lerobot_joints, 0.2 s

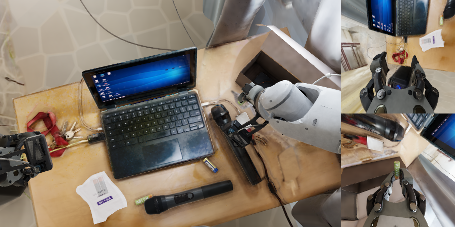R joints -125 38 108 -115 -69 -31 18, 437 -308 136, 39 4 -92, 76 54 35, 12. L joints -44 -14 36 -116 33 -45 -23, 412 215 276, 32 -53 -79, -93 0 -38, 62. Camera 212 -29 1104, 24 -7 -97, -27 -96 0
{"right_j1.pos": -124.8, "right_j2.pos": 38.1, "right_j3.pos": 108.2, "right_j4.pos": -114.5, "right_j5.pos": -69.2, "right_j6.pos": -31.2, "right_j7.pos": 17.9, "right_grip.pos": 10, "left_j1.pos": -44.1, "left_j2.pos": -13.9, "left_j3.pos": 36.1, "left_j4.pos": -115.8, "left_j5.pos": 33.0, "left_j6.pos": -44.7, "left_j7.pos": -23.2, "left_grip.pos": 51}

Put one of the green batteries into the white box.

{"right_j1.pos": -124.6, "right_j2.pos": 34.7, "right_j3.pos": 107.1, "right_j4.pos": -110.8, "right_j5.pos": -77.1, "right_j6.pos": -30.1, "right_j7.pos": 14.0, "right_grip.pos": 0, "left_j1.pos": -44.1, "left_j2.pos": -13.9, "left_j3.pos": 36.1, "left_j4.pos": -115.8, "left_j5.pos": 33.0, "left_j6.pos": -44.7, "left_j7.pos": -23.2, "left_grip.pos": 51}
